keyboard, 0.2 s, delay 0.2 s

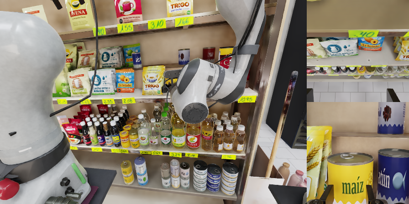R 86 195 677, -1 4 100, 100 0 1, 43. L -272 -146 579, 9 89 45, 98 -1 -19, 88. Camera 242, -4 38 92, 100 10 0

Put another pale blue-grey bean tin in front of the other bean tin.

R> d9 r40 w10 e6 z45
